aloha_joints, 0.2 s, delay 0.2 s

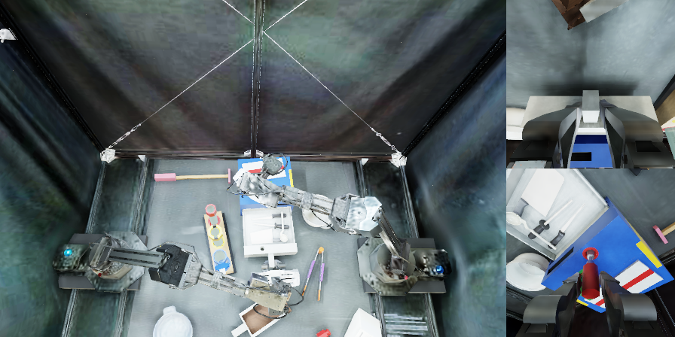R joints -18 32 -33 -18 97 113, 203 -21 176, 26 -22 -94, 66 75 1, 19. L joints -14 53 -39 33 90 67, -4 -66 58, 58 5 -81, -9 100 1, 18. Camera -223 13 1228, 44 -1 -90, 1 -100 2
[-0.236, 0.922, -0.689, 0.576, 1.574, 1.166, 0.30, -0.312, 0.567, -0.575, -0.306, 1.694, 1.975, 0.32]

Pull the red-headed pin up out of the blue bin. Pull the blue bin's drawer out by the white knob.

[-0.240, 0.918, -0.686, 0.567, 1.573, 1.162, 0.00, -0.312, 0.567, -0.537, -0.305, 1.655, 1.988, 0.00]
